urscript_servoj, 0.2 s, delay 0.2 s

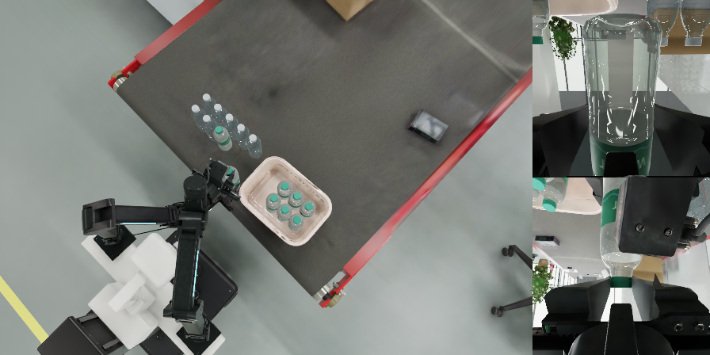R joints 40 109 119 -43 23 14, 456 44 388, 82 19 -54, -23 97 -1, 27. L joints -36 101 51 47 -35 0, 455 45 267, 100 -1 -7, 1 100 0, 58. Camera 345 -237 1488, 16 16 -97, 71 -71 0
servoj([0.6934, 1.9040, 2.0798, -0.7543, 0.3961, 0.2401]) # right
rq_move(173) # right
servoj([-0.6264, 1.7550, 0.8955, 0.8259, -0.6121, -0.0039]) # left
rq_move(80) # left

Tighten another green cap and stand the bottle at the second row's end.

servoj([0.6986, 1.9025, 2.0729, -0.7450, 0.4383, 0.2619]) # right
rq_move(255) # right
servoj([-0.6295, 1.7565, 0.8997, 0.8219, -0.6228, 0.0062]) # left
rq_move(203) # left
